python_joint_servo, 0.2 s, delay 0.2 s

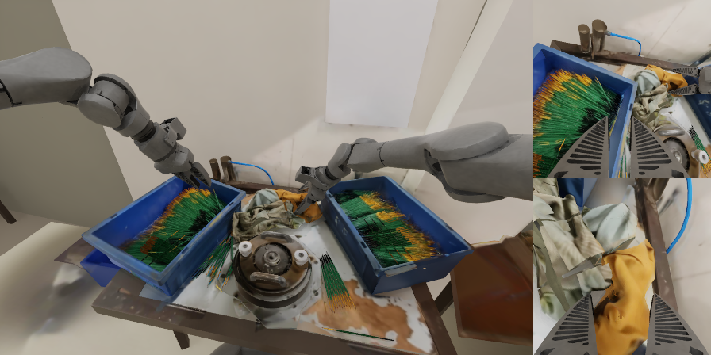R joints 16 -22 -123 -45 54 -8 33, 611 -120 62, 41 33 -85, 91 -21 36, 98. L joints -31 71 98 -100 -133 55 29, 458 226 252, 41 -31 -85, -20 -95 25, 35. Base. Camera -116 26 636, 85 -1 -53, 0 -100 2
right.servo_j([0.274, -0.387, -2.152, -0.791, 0.945, -0.136, 0.580])
right.gripper.move(0.098)
left.servo_j([-0.536, 1.239, 1.716, -1.737, -2.325, 0.966, 0.510])
left.gripper.move(0.035)
base.move(0.000, 0.000, 0.000)

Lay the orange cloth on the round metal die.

right.servo_j([0.203, -0.309, -2.134, -0.633, 0.938, -0.081, 0.622])
right.gripper.move(0.060)
left.gripper.move(0.036)
